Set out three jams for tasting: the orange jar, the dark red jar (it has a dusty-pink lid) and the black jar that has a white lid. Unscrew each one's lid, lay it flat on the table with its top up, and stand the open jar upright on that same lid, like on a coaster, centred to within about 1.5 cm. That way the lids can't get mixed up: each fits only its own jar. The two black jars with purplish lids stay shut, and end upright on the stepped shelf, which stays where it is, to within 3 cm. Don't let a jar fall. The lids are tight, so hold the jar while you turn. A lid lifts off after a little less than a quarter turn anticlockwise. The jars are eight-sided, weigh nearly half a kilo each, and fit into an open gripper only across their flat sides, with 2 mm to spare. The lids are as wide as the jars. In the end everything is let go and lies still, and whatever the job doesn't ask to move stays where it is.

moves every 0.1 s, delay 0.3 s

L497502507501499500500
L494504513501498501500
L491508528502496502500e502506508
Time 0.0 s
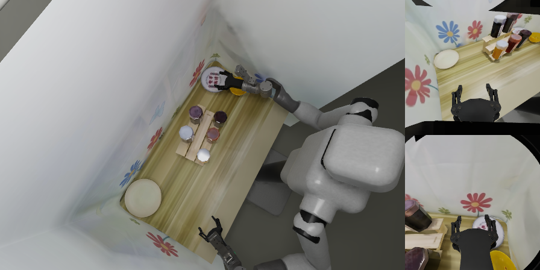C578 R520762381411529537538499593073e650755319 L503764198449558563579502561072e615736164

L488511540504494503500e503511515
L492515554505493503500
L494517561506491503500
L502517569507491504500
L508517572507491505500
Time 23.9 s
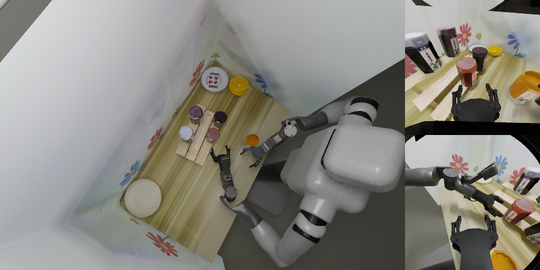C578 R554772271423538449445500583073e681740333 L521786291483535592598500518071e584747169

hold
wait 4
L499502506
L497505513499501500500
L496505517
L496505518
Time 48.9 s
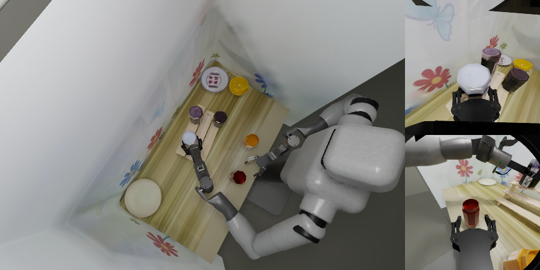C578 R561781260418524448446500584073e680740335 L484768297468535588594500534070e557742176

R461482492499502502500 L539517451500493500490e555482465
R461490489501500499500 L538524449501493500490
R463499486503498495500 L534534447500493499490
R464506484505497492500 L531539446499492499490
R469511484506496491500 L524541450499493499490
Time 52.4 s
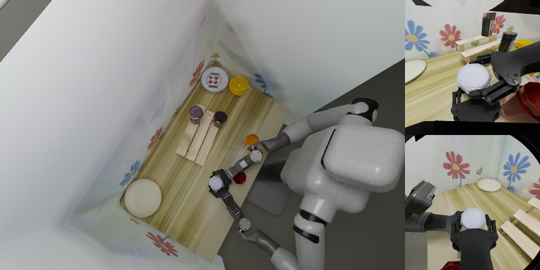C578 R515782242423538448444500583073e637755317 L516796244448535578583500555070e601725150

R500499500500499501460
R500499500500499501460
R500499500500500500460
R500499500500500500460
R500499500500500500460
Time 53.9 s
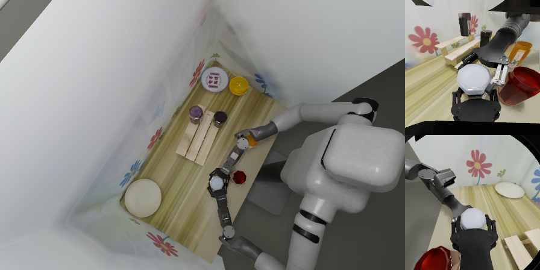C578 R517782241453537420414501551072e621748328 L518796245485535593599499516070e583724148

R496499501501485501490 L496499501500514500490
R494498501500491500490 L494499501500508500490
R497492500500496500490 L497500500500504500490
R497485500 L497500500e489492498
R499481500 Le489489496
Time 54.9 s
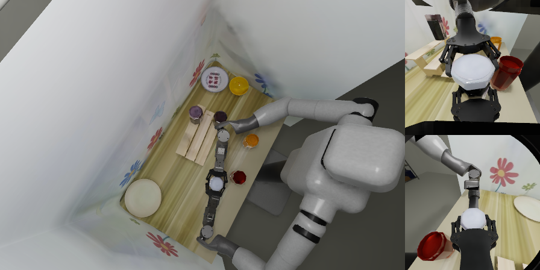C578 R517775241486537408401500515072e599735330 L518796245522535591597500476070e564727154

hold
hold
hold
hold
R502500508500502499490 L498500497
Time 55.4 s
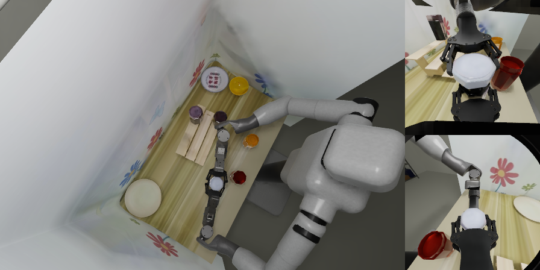C578 R517774241487537408401500514072e599735332 L518796245522534591597500477070e564727154

R504500515500504499490 L497500495
R508501527500507500490 L496500492
R511500536500509500490 L494500490
R514511545499511500490 L494500491e491492498
R515521547499511500490 L495499494e490490498
R516542547500511499490 L499501496
R514553544500511500490
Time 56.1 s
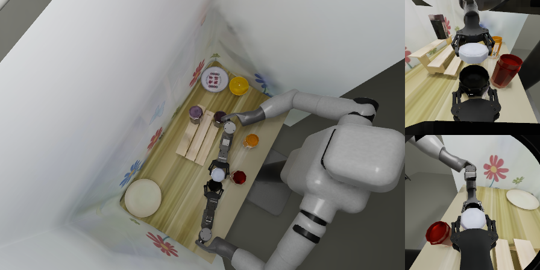C578 R520775254476538411403500526072e609737341 L516796242521534592597500477070e563727154

R512562535500509499490
R510563526500507498490
R506551512500504498490 Le493493499
R504541503 Le492492499
R501524498
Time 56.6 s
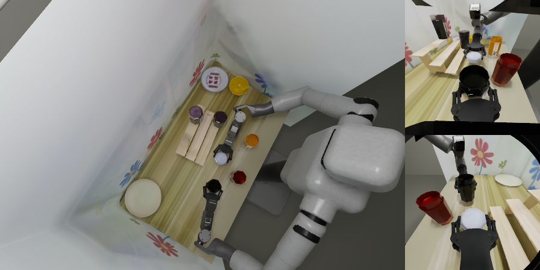C578 R525798276460537416410499543072e624741345 L515796240522534591597500477070e560724154

R502514499
R501506499
R501505499
R501503499 Le494494499
R501501499 Le494494499
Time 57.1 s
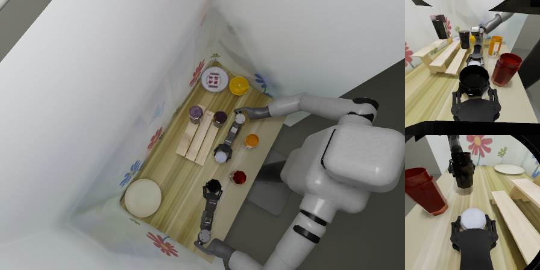C578 R526812278458538418411500546072e621744339 L515796240522535591597500477070e559723154

hold
hold
hold
R501500498
hold
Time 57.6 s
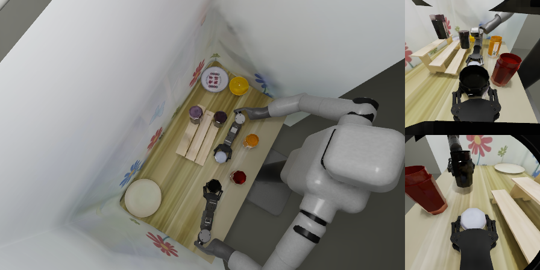C578 R526813278458538418411500546072e620744339 L515796240522535591597500477070e558721153

hold
hold
hold
R501501500500499500514
hold
R499502501
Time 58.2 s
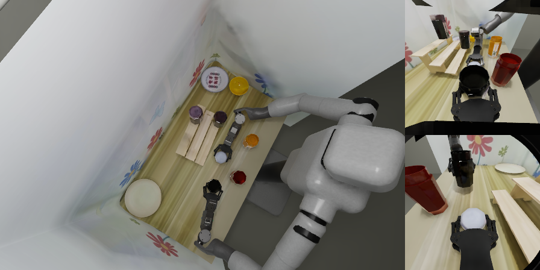C578 R526813278458538417411500545072e620744339 L515796240522534591597500477070e557721153

hold
R500502501500503500500
R500502501500506500500
R502503500500507500500
R501502500500507500500
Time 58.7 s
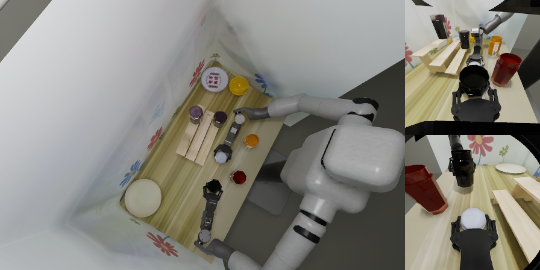C578 R526814277458538417411500546073e620744338 L515796240522534591597500477070e557721153

R502501500500505500500
R502500500499503500500
R502498500
R501495500
R500493501
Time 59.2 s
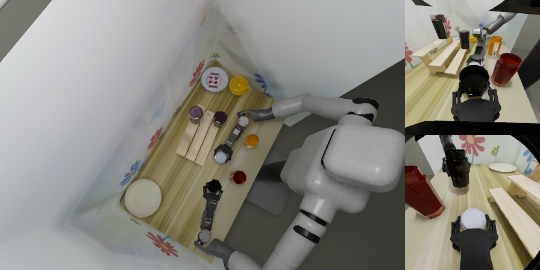C578 R526814278449538422416500555073e626746339 L515796240522534591597500477070e557721153

R499492501
R500492501
R500493501
R500497501
hold
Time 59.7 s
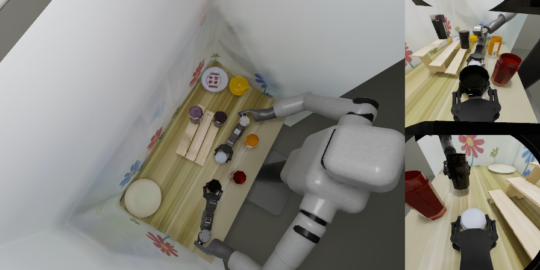C578 R526811277449537423417500555073e628746341 L515796240522534591597500477070e557721153

hold
hold
R500502501
R500505501
R500508500
R500509499
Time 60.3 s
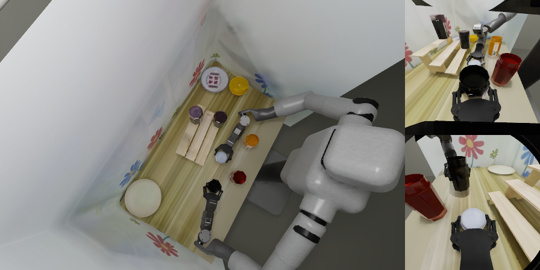C578 R526810278449537423417500555073e629745341 L515796240522534591597500477070e557721153

R501508499
R501507499
R501505499501496500500
R501503499501493500500
R499502500501492500500
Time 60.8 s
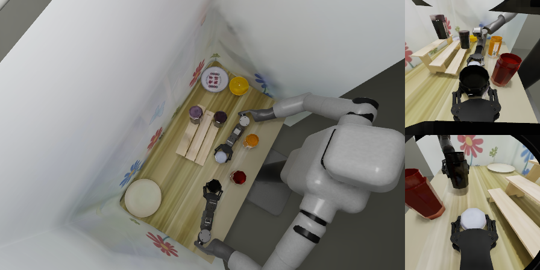C578 R526813278448537423417500556073e627746340 L515796240522534591597500477070e557721153

R500502500500492500500
R500502501500494500500
R499501502501496499500
R500498502
R500495501
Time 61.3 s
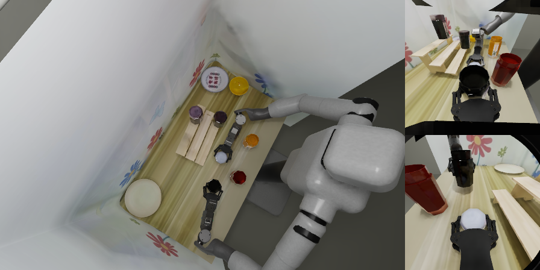C578 R527814277457536417411500546073e621745338 L515796240522534591597500477070e557721153

R500492500
R500491500
R500492500
R500493500
R500496500
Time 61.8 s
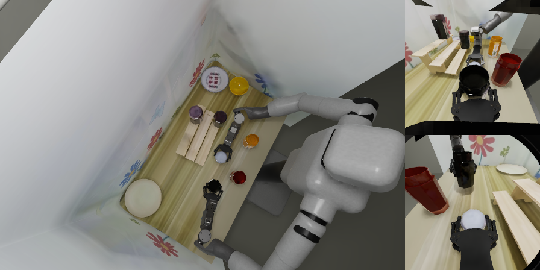C578 R527812277460538416410501543073e620744339 L515796240522534591597500477070e557721153

hold
hold
hold
R501496503 L502500507
R503491505499500501500 L504500515
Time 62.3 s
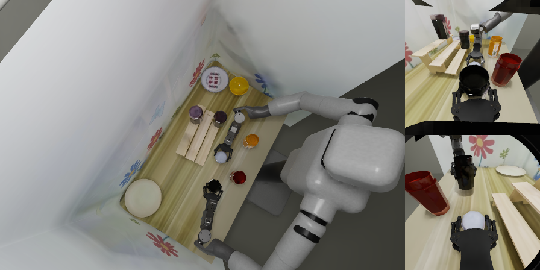C578 R527810278460538416410500543073e621743341 L515796240522534591597500477070e557721153

R508484517496499502500 L510499529501499500490
R513479526494498503500 L514499538501498500490
R513483532493498503500 L517499541501498499490
R513487529493498503500 L517499541
R507495521496499502500 L514498533501499500490
R503499511 L509497524
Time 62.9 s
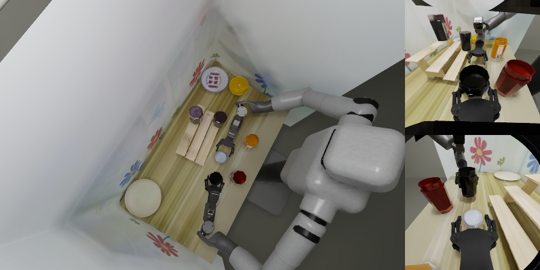C578 R530802285461530413409500542073e625742345 L518796252518535592598500481070e558723154

R500499503 L506499512
L503499505
L501500502
L501500502
L502500501
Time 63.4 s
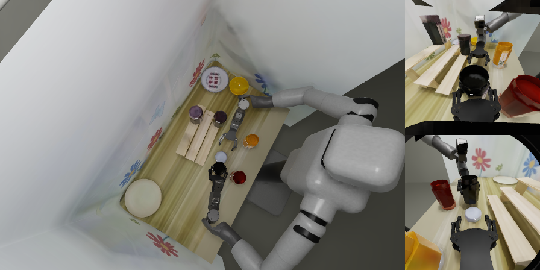C578 R533800292461525411408501540073e626741347 L522796264517534592598500482070e559727156

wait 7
L502500507
L504500515
L509499527
L511498534
L512499533
L510501529
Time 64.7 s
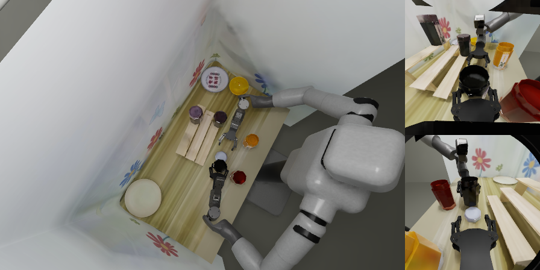C578 R533800292461525411408500540073e626741347 L524796268516535592598500482070e559729158

L506504517
L502505508
L499506502
L500505501
L500502500
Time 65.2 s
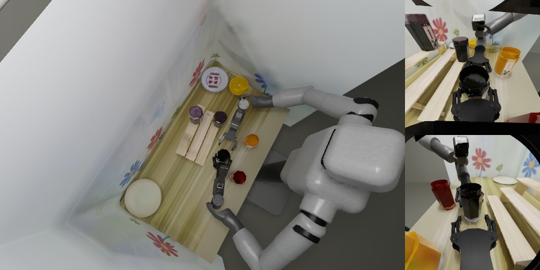C578 R533800292461525411408500540073e626741347 L528797281517534592598500482070e560735163

hold
hold
hold
L500500500500500500514
hold
hold
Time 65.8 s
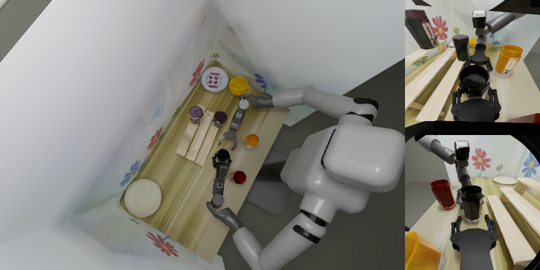C578 R533800292461525411408500540073e626741347 L528799281517534592598500482070e560736164

L500502499
L500502499
L500502499
L500501497
L500500495
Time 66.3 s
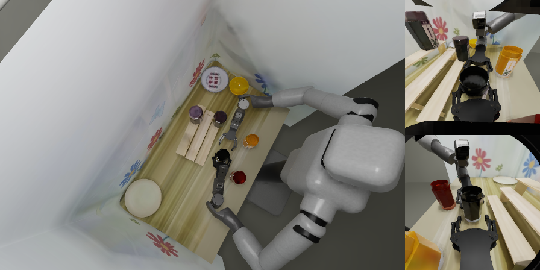C578 R533800292461525411408500540073e626741347 L528799281517534593598501482071e560735164

L499498492
L498496490
L498495486
L498494483
L497493479
L496492476
L490487472
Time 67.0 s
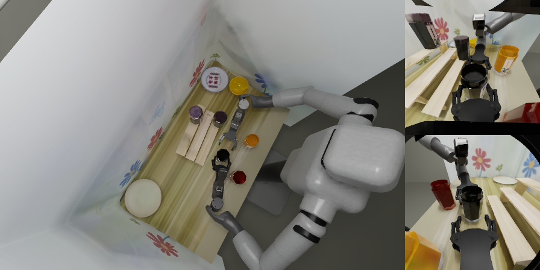C578 R533800292461525411408500540073e626741347 L527797276516534593598500482071e560732160

L486483470
L486485476
L489489484
L494494492e502498497
L498498497e503502499
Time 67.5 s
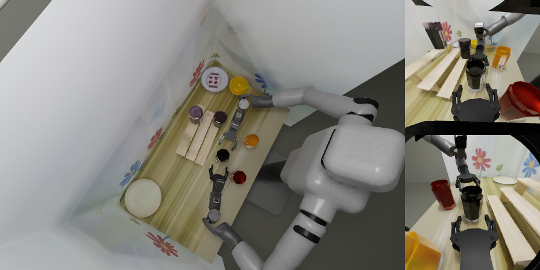C578 R533800292461525411408500540073e626741347 L522790264516534593598500483071e559723154

hold
hold
hold
hold
hold
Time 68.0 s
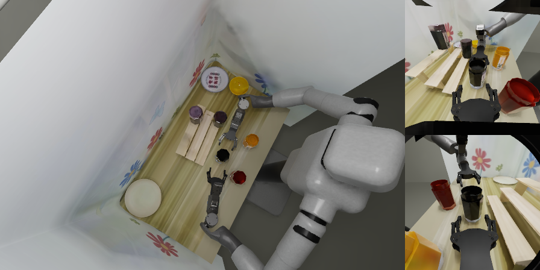C578 R533800292461525411408500540073e626741347 L520788261516534593598501482071e559721153

hold
hold
hold
hold
hold
